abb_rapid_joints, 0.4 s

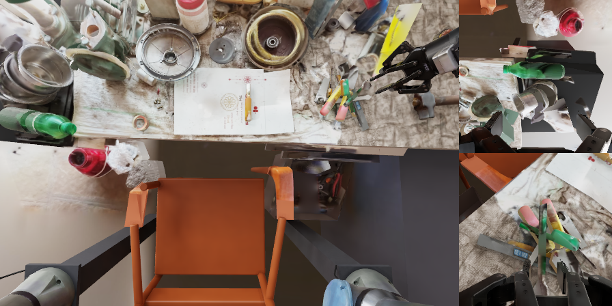R joints 68 -62 90 -104 -71 29, 618 -485 91, -10 40 -91, 80 58 17, 35. L joints 73 -126 113 -103 -82 -14, 371 538 410, 46 1 -89, 1 100 2, 87. Camera 374 -61 625, 8 0 -100, 0 -100 0
T_ROB_R: MoveAbsJ [68.3,-62.3,90.1,-103.6,-71.0,28.5], vmax, fine, tool0;
T_ROB_R: g_MoveTo 35.1;
T_ROB_L: MoveAbsJ [72.6,-126.4,112.8,-102.8,-82.0,-13.9], vmax, fine, tool0;
T_ROB_L: g_MoveTo 87.4;

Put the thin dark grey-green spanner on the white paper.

T_ROB_R: MoveAbsJ [70.0,-59.8,93.5,-109.3,-71.0,30.2], vmax, fine, tool0;
T_ROB_R: g_MoveTo 35.5;
